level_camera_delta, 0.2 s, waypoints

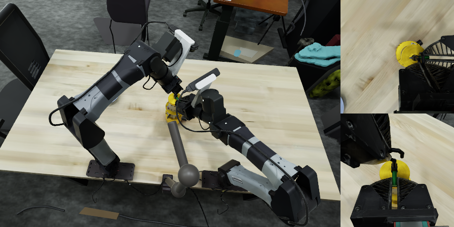R 54 651 441, -56 46 69, 78 1 62, 8. L 34 591 457, 38 89 26, 59 -1 -81, 6. Camera 846, 2 87 50, 100 -2 0

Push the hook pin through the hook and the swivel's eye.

R497503502500500500494 L498502502501499501494
